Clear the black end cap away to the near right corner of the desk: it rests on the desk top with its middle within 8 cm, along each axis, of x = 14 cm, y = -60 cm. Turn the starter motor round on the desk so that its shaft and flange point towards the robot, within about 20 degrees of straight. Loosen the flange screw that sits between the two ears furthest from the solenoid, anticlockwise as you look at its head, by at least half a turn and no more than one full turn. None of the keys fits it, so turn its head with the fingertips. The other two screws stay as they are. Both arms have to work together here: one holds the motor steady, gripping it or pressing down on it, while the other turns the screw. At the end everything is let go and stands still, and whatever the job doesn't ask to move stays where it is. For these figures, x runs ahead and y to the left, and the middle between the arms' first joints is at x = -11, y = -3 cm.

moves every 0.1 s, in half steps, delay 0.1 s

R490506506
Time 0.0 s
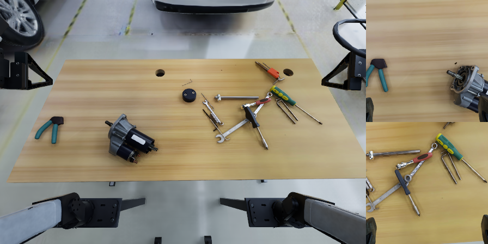C563 R589561308501589546600501498098 L412563309499589546600501499098

R481512510498498500500
R455530522496494499500
R438544534496492499500
R415562545492492498500
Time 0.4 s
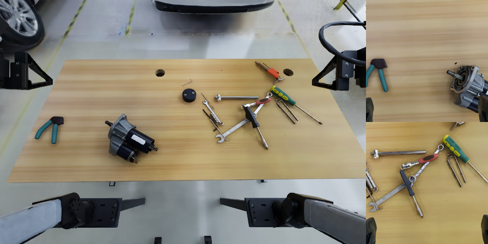C563 R584563310498589546600500503098 L412563309499589546600501499098

R402572552488494497500
R395580556488494497500
R397584559488496497500
R397582557488496497494
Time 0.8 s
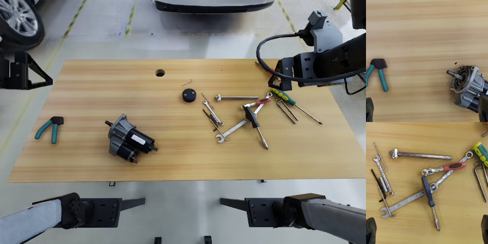C563 R565574320494590542599499515098 L412563309499589546600501499098

R395582556488496497494
R395582556490494498495
R392576560492492498500
R389568563494490499500
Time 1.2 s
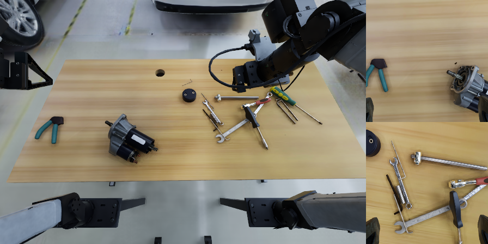C563 R547589329493594534597499523091 L412563309499589546600501499098

R385558570498490500500
R385558572500490502500
R385562572501488502500
R393564564500490502500
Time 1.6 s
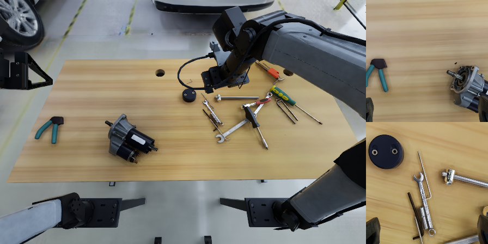C563 R528603339492595529595499531091 L412563309499589546600501499098

R401564558500490502500
R418554547501492504495
R432546541501494504495
R451528531501496504500
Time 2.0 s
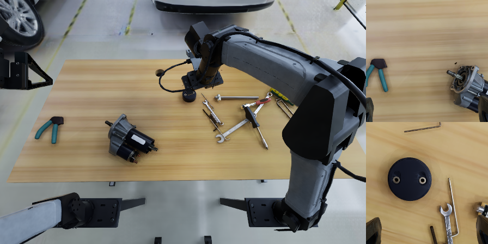C563 R513615346491596526593498538088 L412563309499589546600501499098

R461516525503496505500
R473504516503498505500
R481498512
R483494510
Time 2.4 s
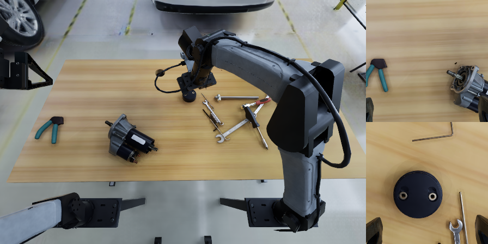C563 R510619349491596526592498539087 L412563309499589546600501499098

R483496508
R483496508
R483496508
R486498507
R491500504
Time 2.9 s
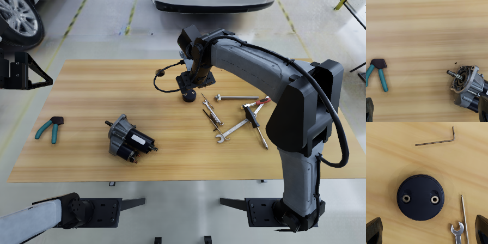C563 R509618350490596527592499539087 L412563309499589546600501499098

R496502501
hold
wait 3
R495510505
R490520508
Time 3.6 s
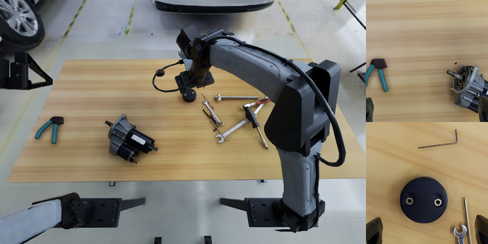C563 R508618350489596527592500539087 L412563309499589546600501499098

R487540509
R487556509
R495560503
R503562495
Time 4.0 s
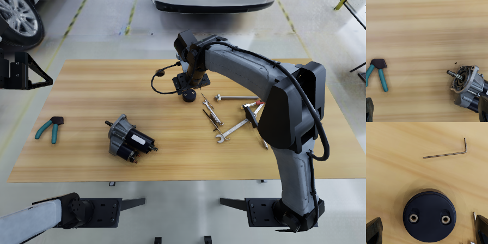C563 R504624353487595529592500539087 L412563309499589546600501499098

R510556486493500496500
R513552483491500494500
R515542483491500494500
R513532483493500494500
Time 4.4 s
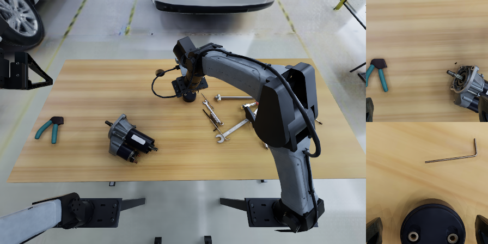C563 R504629354487595530592501539087 L412563309499589546600501499098

R512526484495500497500
R512524484495500497500
R513520483493500494500
R512516484493500494500
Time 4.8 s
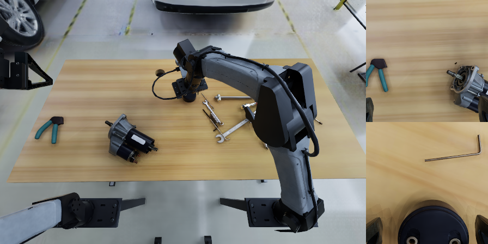C563 R504631354487595529592501539087 L412563309499589546600501499098

R511512488495500497500
R509510490
R506506493
hold
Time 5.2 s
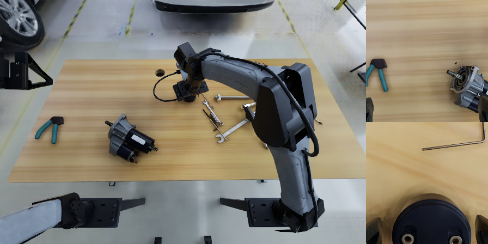C563 R505633352489596527592500539087 L412563309499589546600501499098

R502496500
R502496500
R501496502
R501496502
R500496502
R500496502
R500496502
R500496502
R500496502
R500496502502500500460
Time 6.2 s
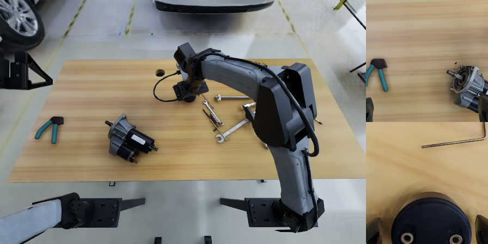C563 R505633352489596526592500539087 L412563309499589546600501499098

R500496502502500500460
R500496502502500500480
R500496502502500500483
R500496502502500500483
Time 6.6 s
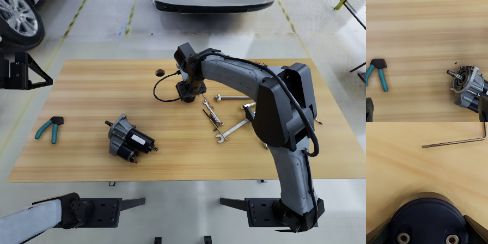C563 R505633352489596526592500539063 L412563309499589546600501499098

R500496502502500500483
hold
hold
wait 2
R509488496500502500490 L509508498497508503500
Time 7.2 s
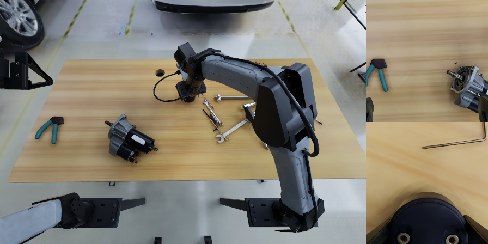C563 R505633352488596527592500539063 L412563309499589546600501499098

R518480492 L516514496496514507500
R544456482498508500490 L532530489490530514500
R564430477500512500490 L547540485489546520500
R593410474501520502490 L554542481490558524500
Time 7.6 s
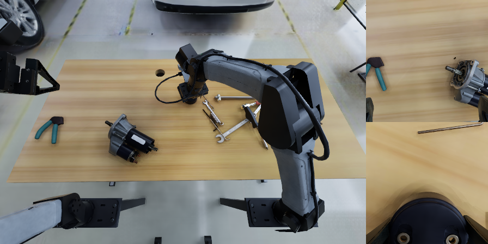C563 R508632348490596524592500539063 L416568308501591541600503491098

R607400475503524503490 L554540481492562525500
R626422466503528503490 L554540481494564525494
R636450458501530502490 L554542483492564523494
R646476452500532502490 L554542483492566523494
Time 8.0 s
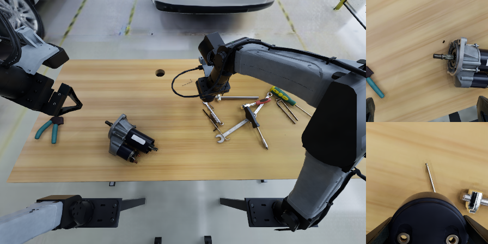C563 R527619342493596526596500528063 L426576305504595532591510460095

R648486455500532500490 L554542483493566521500
R646486454502532500490 L556544483493568519500
R644484454502530500490 L555546485492568516500
R644484452502530500490 L555546485492568515500
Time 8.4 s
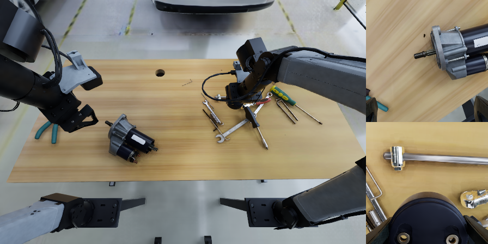C563 R553618333498597525600500508063 L435584301505597524571514431091

R644484454504528501490 L557550486491568512500
R642488453504526501490 L557554486489570510494
R642488453502524499490 L559554486490570508494
R640490451502522499490 L562552483488570505495
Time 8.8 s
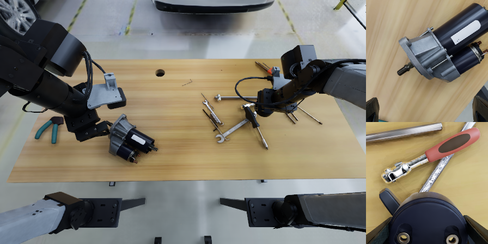C563 R579616324503597526599500487063 L444592299506598517543513411087

R640490451502520499490 L565552481489572503500
R641492449502520499490 L567552480488572499500
R640492451502518499490 L567552478486572497500
R638494450504518499490 L570550476487572495495
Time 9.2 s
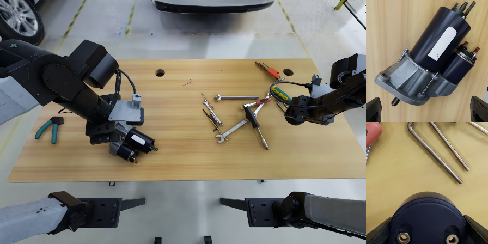C563 R605615315509596525595499469063 L453601297506599509509508401084

R638494452504516499490 L570550474487574493495
R624506459504512501490 L568546474488570491500
R615518469504508501490 L564542475488566491500
R590538486 L550532480490552491500
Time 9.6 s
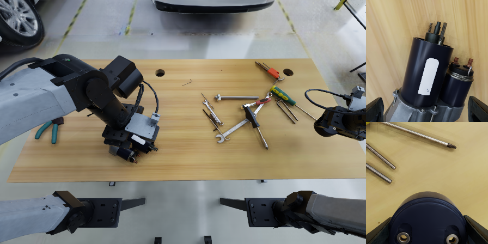C563 R628616304513596525589500454063 L462609294508600500475502403079

R573550496 L539524483490540491500
R547552503502492500490 L526514488494526492500
R525558498499494504490 L521506491496518493500
R507552496497494505490 L517502492496512493500
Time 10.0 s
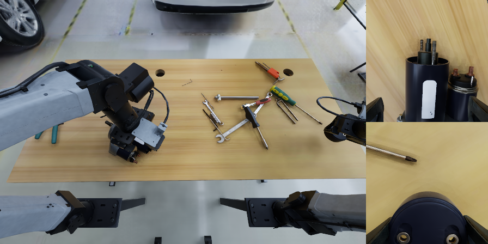C563 R640623303516595527588499453063 L466612293509599495459499409079

R499546496497496505490 L517502492496508493500
R499538498499496506490 L514502493496506493500
R499536498499498506490 L514502493498506493500
R499528498497498505490 L512502495497504495500
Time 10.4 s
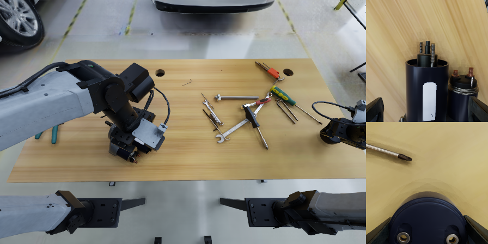C563 R641628303515595527589499454063 L467612292510599495457500410079

R499522498497498505490 L508502494
R500516500497498503522 L503502497
R500514500499498504522
R498514500499500506516
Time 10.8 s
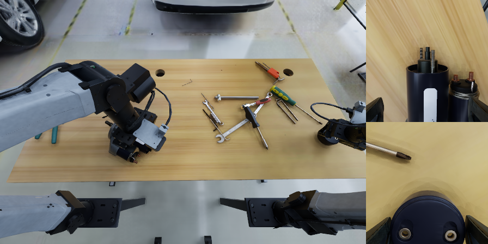C563 R641630303515595527589499455076 L468612292512599493455499411079

R499516498497500505500
R499514498
R500508498
R502490500500500500508
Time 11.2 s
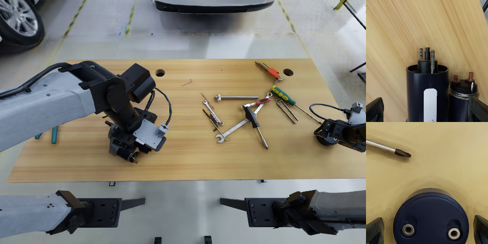C563 R640632302513596526589500455084 L469612292512599493455499411079

R502476500500500500508
R503448503
R512420511505500495500
R522394520511500490500
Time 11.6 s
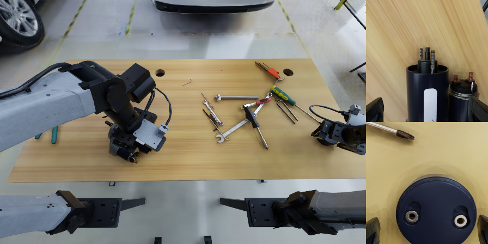C563 R638631300508597522589503455091 L469612292512599493455499411079

R523380522511500488500
R520398519511500488500
R518420517511500488500
R513446514509500490500
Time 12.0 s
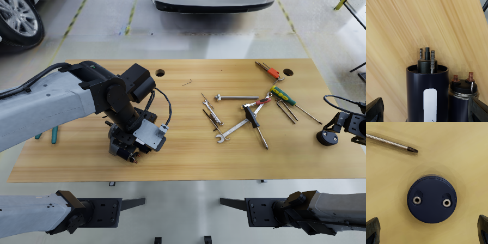C563 R639619301509597523589502455091 L469612292512599493455499411079

R512460511506500491500
R512464511506500491500
R512464511506500491500
R512464511506500491500
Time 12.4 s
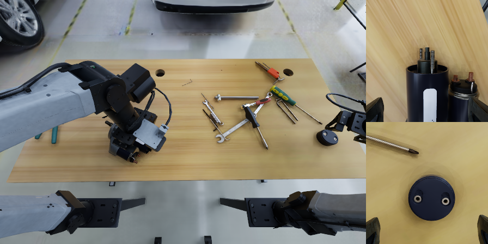C563 R639617301509597523589502455091 L468612292512599493455499411079

R512464511506500491500
R508470508506500493500
R505482505503500495500
R501492502
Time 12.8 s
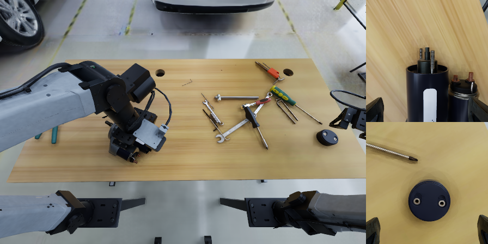C563 R640613303512596526589501455091 L468612292512599493455499411079

hold
hold
L500512500503500505500
L502524499504502509500
L502550499508504517500
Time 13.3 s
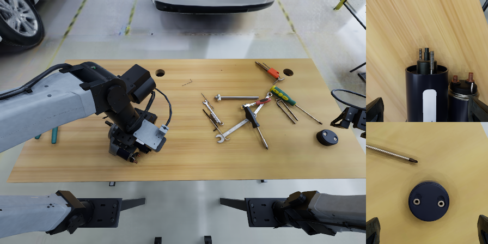C563 R640613303513596526589501455091 L469613291512599493455499411079

L502568499513502524500
L496566499511500521500
L491556504508498517500
L489542510508496510500
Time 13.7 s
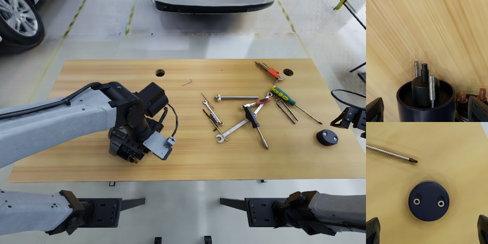C563 R640613303513596526589501455091 L470624290503600497452498412079

L492536508507496506500
L493530504503498503500
L495524505
L497514505
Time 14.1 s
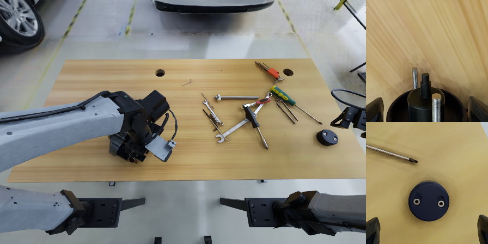C563 R640613303513596526589501455091 L469630290501600498453499412079

L497506505
L497502505
L497500505
L497500505
L497500505
L497500505
L497500503
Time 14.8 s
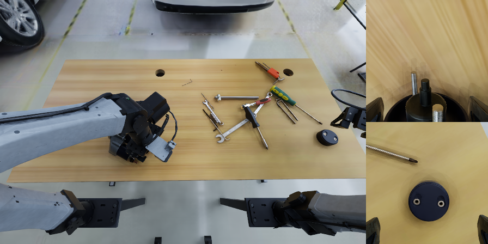C563 R640613303513596526589501455091 L469632290501600498453499412079

hold
L498500501501500502460
L498500501501500502460
L501498504502500500460
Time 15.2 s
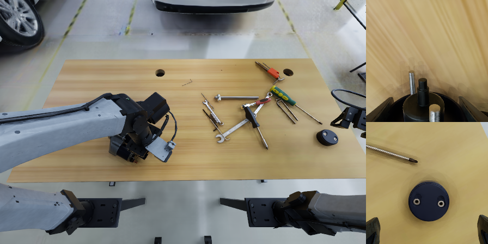C563 R640613303513596526589501455091 L469632290500600498453499412059

L501498502502500500460
L501498502502500500460
L501498504
hold
L501498502
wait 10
L501486504500498498490
L503472505
L513460522499482496490
L525448541500466492490
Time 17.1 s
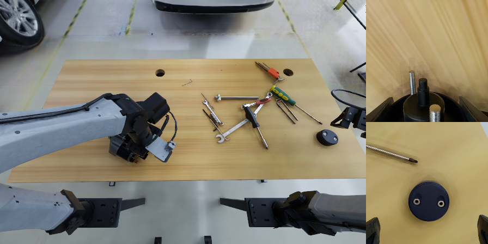C563 R640613303513596526589501455091 L469632290499600498453498412059

L535446556501452488490
L541442568504444484490
R476496498504498501500 L543442575504440483490
R450492496508496502500 L546446578507438481490
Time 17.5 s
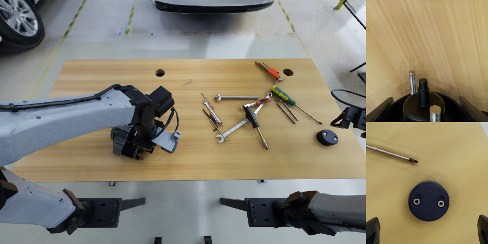C563 R641613303513596527589501455091 L472631295499600496470496405059

R421490493511494505488 L544448573507444481490
R405496493512494509488 L541448566506452483490
R400502495511494513494 L540448564506456483490
R425510496507496512500 L535446550507468481490
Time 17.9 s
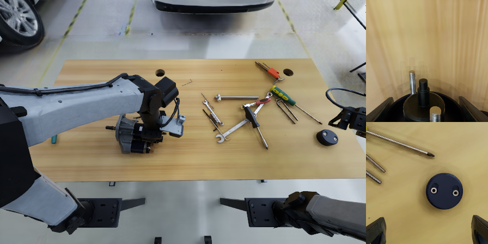C563 R631608302514593533591501458080 L476631303499600498495498400059

R423512495507496512491 L537446549507470479490
R414514491507496514491 L541444551505468479490
R400510489509496515500 L547444557505464479490
R426510492507498514500 L545442551506470477490
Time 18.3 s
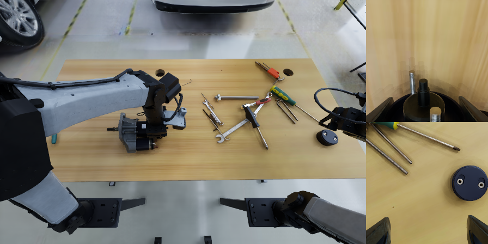C563 R619605302512591539593504462071 L477632308498600499510499400059

R424514489507500514491 L547442551508470475490
R416516489504498516491 L551444552508468475490
R402512488507496514500 L556444557508464475490
R428512490505500514500 L551444550506470475490
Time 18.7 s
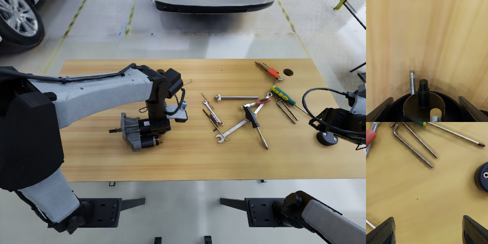C563 R607603302508589545594508466063 L479632312497600499523500403059

R429518486503502513492 L553446551507470473490
R421520484502500515492 L555446551507468473490
R409516483503498513500 L558446556507464473490
R438518484501504511500 L556448549507472473490
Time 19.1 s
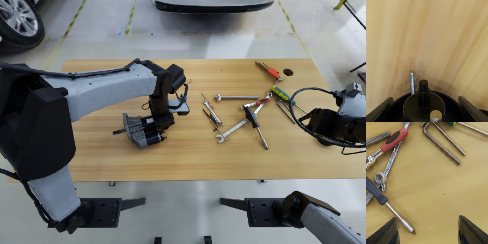C563 R595600301503585552595514472055 L480631317496600501536502407059

R440522485500506510492 L556448549507470473490
R434524483500506508492 L558450550507468473490
R421518484502502507500 L559450554507464471490
R450520487500508506500 L556450547507470471490
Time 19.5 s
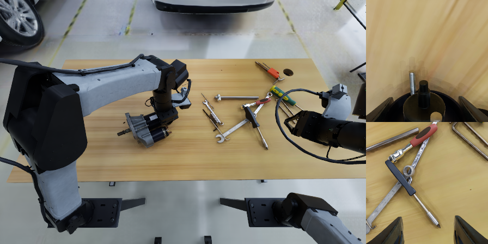C563 R582598300497582557596518478048 L482631321495600502548504413059

R453522490500510506493 L554452547507470473490
R442522492503508505493 L554454547507466473490
R428520490505506503500 L553454551507462473490
R457522491501510502500 L551454544507468473490
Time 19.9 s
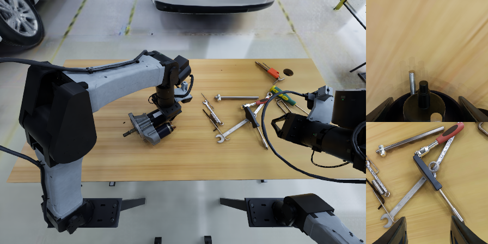C563 R569596299492578562596522484041 L484631326494600503559506420059

R460522494503514503494 L549456541507468473490
R450522494506510501494 L547456541504466474490
R434522494508506500500 L548458545504460474490
R462526497504512499500 L546458538504466474490
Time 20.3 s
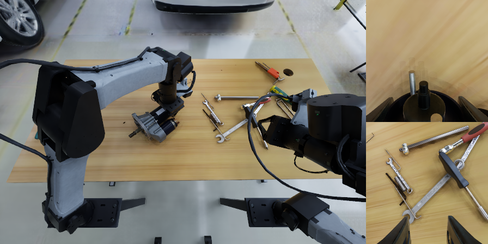C563 R557594298487573567596527489036 L486630330493600504569508428059

R463528499507514498495 L544458538506466475490
R453528498509512496495 L542460537504464474490
R437526497511508497500 L542460539504458474490
R465530499507510496500 L539460534506464475490
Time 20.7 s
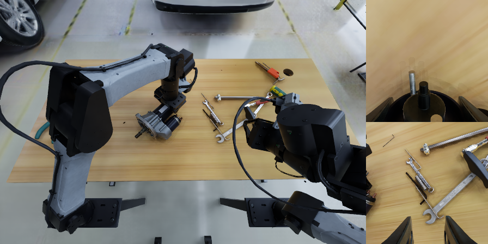C563 R545593297484568571595530493031 L487630333493600505578509437059

R465526499509510496500 L537460534506462475490
R453524498514508495500 L534460535506460477490
R435524496516504496500 L533460539506454477490
R461526500512508493500 L532460535508462477490
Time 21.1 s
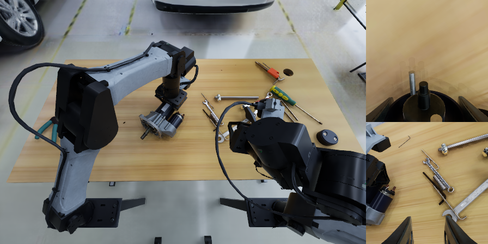C563 R534593296481563575595532497031 L488630335492600504585509448059

R460522502514508495493 L529460532508460477490
R448512503519506499493 L525460533507458479490
R432516499521504497500 L524460537507454479490
R456514501516506496500 L524460535507460479490
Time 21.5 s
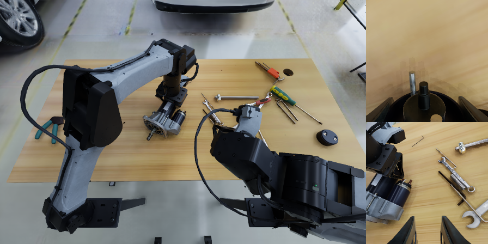C563 R523596295480558579595532501024 L488630337492600503591509459059

R456506503519506497500 L518460533507460479490
R441498506523504500500 L515460533507456479490
R423500501525500498500 L510460533507452481490
R450506502518502494500 L511460532509458482490
